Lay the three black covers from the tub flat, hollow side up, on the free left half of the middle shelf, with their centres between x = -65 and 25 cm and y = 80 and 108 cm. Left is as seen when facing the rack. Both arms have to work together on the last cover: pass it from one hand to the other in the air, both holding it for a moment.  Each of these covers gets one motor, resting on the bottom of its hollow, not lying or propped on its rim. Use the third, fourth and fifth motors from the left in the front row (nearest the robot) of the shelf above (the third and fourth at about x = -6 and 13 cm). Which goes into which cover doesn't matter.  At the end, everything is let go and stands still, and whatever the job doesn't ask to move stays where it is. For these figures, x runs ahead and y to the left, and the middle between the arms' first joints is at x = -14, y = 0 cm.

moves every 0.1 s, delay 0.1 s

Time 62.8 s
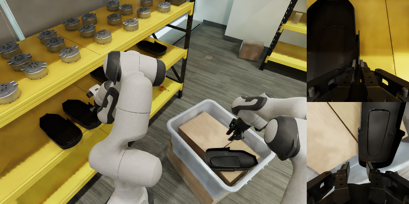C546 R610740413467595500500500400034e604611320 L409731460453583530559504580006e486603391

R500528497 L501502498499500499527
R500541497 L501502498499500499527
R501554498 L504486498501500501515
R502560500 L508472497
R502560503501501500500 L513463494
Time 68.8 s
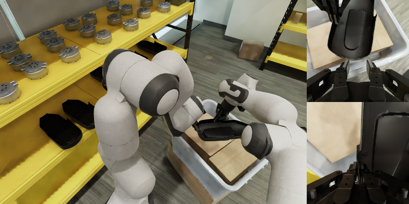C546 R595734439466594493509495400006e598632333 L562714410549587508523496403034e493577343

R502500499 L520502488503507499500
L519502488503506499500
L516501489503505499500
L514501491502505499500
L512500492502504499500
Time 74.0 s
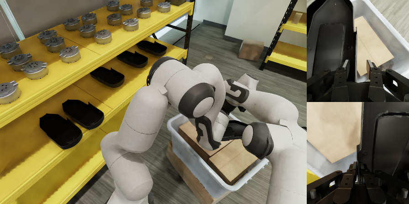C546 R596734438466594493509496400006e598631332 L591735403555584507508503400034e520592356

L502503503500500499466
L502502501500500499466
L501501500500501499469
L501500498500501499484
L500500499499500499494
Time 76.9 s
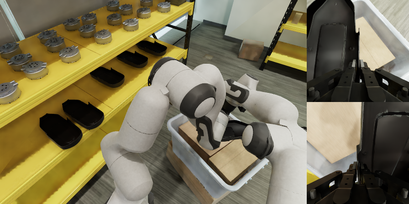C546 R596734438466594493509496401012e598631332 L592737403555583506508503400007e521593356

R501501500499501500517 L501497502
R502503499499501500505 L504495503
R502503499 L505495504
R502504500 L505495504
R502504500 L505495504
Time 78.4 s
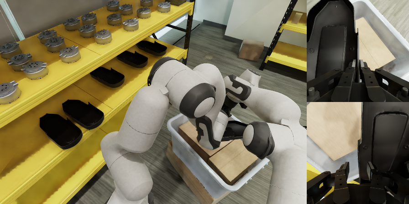C546 R597726440466594493508496400036e599629331 L592736404556583507508503400007e521593356

R532466469
R534473463
R534475460
R531476460
R530474460
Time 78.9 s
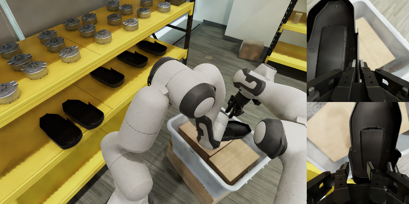C546 R610715434466594494506495400036e603620326 L592736404556583507508503400007e521593356

R529473460
R527475462
R518480468
R514483471
R511486473500497500500
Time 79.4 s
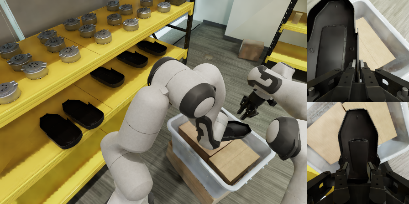C546 R622707425466594493506495400036e606613321 L592736404556583507508503400007e521593356

R509487475500497500500
R509488476
R507489477
R506490479
R505490480
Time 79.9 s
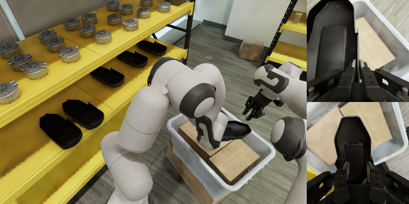C546 R627704421466594493506495400036e607610318 L592736404556583507508503400007e521593356

R504491480
R504491481
R503491481
R501492483
R499494484
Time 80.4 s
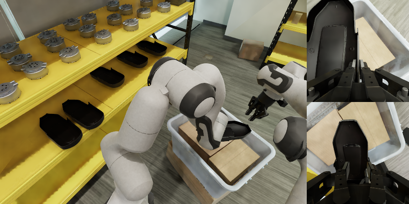C546 R629703420466594493506495400036e608608317 L592736404556583507508503400007e521593356

R497495485
R497496485
R497495486
R497495486
R497496487
R497499488
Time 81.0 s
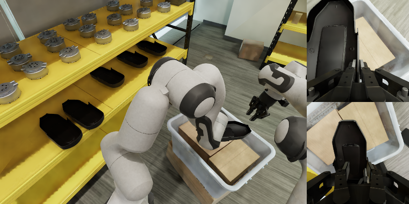C546 R629701418466594493508496400036e608607316 L592736404555583507508503400007e521593356

R496503491
R497507495
R498507500
R500506503
R500503505
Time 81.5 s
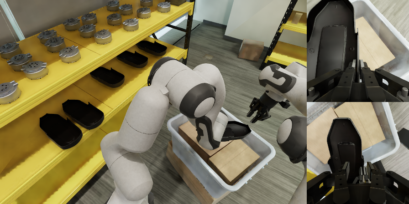C546 R628701414466594492509495401036e607604313 L592736404555583507508503400007e521593356

R501501505
R501500505
R500500504
R500500504
R500500504
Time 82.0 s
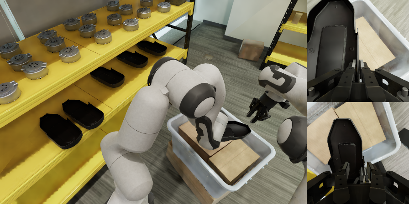C546 R628701415466594492508495400036e607604313 L592736404555583507508503400007e521593356

R501501503
R502501503
R502501503
R502501503
R501501502
hold
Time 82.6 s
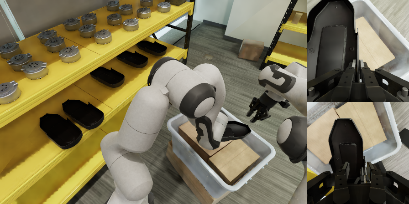C546 R629701416466594493508496400036e607604314 L592736404555583507508503400007e521593356

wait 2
R499499498
R499499498
R499499498
R500499498
R500499498
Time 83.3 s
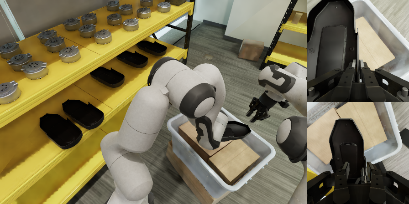C546 R628702416466594493509496400036e607605314 L592736404555583507508503400007e521593356

hold
hold
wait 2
L490493510499495501494
L481487519499491501494
L472481528498487501494
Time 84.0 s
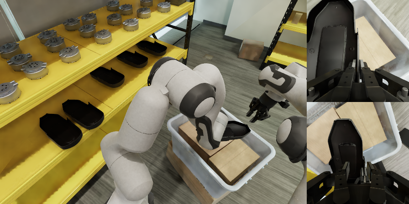C546 R629702416466594493509495400036e607605314 L591736405554584507510502401007e520593357

L475479525498489499494
L472474525498489499494
L469472523498488499494
L464471522497487499494
L469475515498489499494
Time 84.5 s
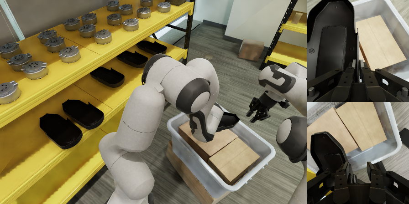C546 R629702416466594493509495400036e607605314 L583731417551585514526501403007e516591358

L467474515497489499494
L466474516497489499494
L463473520497487500494
L468477515497489499494
L467476515497489499494
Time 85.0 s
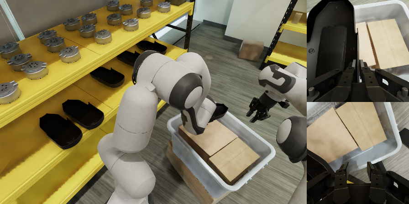C546 R629702416466594493508495400036e607605314 L573724428548586520541498409007e510587358

L466476515497488499494
L464475518497487500494
L469478513497489500494
L468477514497489499494
L466477514497488499494
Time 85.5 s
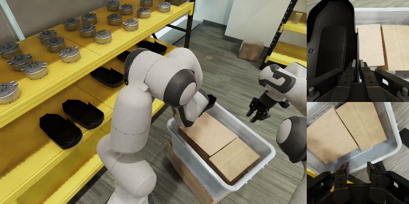C546 R629701416466594493508495400036e607605314 L563717438544586525555496416007e504584357

L463476517496487499494
L467480512497489499494
L467480512497489499494
L466480512496488500494
L463478515496487500494
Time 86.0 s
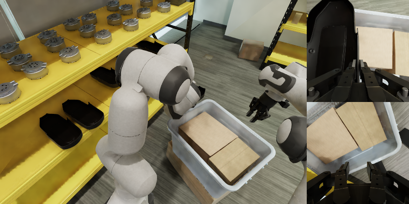C546 R629701416466594493508495400036e607605314 L553710449538588530568495427007e499582356

L468481510496489499494
L466482510496488499494
L465484509496487499494
L462484512495486499494
L468487506496489499494
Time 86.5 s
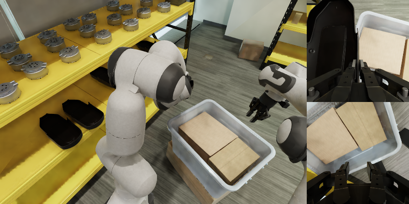C546 R629701416466594493508495400036e607605314 L543704459532588534579495439007e496581355

L465487507496488499494
L464488507495486499494
L460488510495484499494
L456488511495482499494
L455489511496482499494
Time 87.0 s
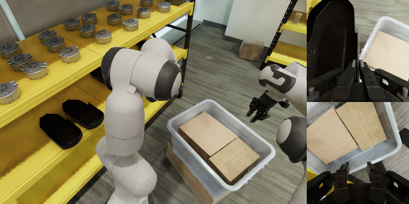C546 R629701416466594493508495400036e607605314 L530699467523589539589496456007e493580355

L459491510496483499494
L459494509496482499494
L458496508496481500494
L462498506496482500494
L460501506497481501494
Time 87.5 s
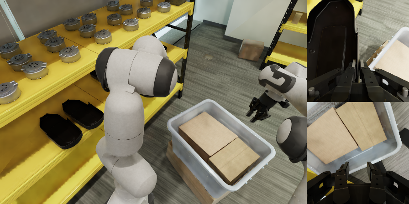C546 R628701416466594493508495400036e607605314 L514696475512589543598497479007e490580356

L458505506497480502494
L462507505497482502494
L458511505498481503494
L455514505498480504494
L460514504498482504494
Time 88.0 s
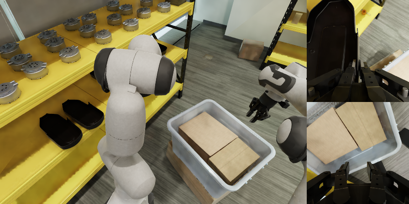C546 R628701416466594492508495400036e607605314 L500695479501589545600498502007e490580357

L458517504499481505494
L455518504500480505494
L460517503500482505494
L456518502501481506494
L453519502502480507494
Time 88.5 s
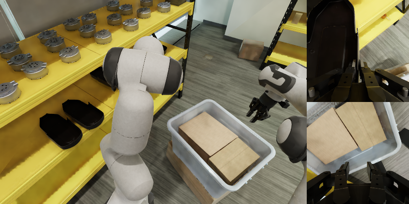C546 R629701416466594492508495400036e607605314 L486699480488589544597501526007e495583360

L457518501502482506494
L454519501502481507494
L452519501502479507494
L456516500501480506494
L454516501502479506494
